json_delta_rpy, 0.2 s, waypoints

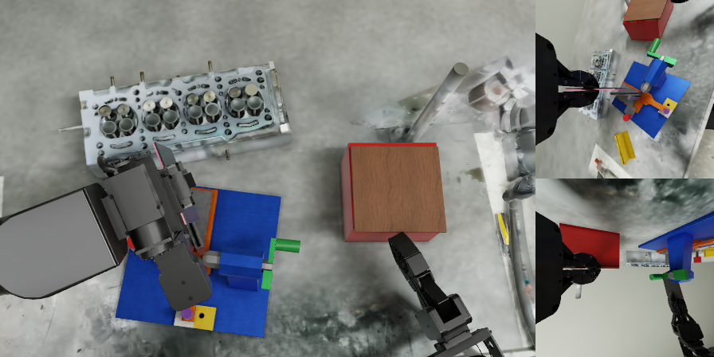R 326 -210 109, 94 35 -1, 1 0 100, 0. L 416 129 229, 40 0 -92, -27 96 -12, 5. Camera 156 16 993, 32 -3 -95, -9 -100 0

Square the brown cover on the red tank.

{"right": {"position": {"x": 6.0, "y": -0.6, "z": 0.0}, "rotation": {"roll": 0.0, "pitch": 0.2, "yaw": -0.6}}, "left": {"position": {"x": -3.6, "y": 15.4, "z": 5.0}, "rotation": {"roll": -0.8, "pitch": -8.7, "yaw": -9.4}, "grip": 0.00}}
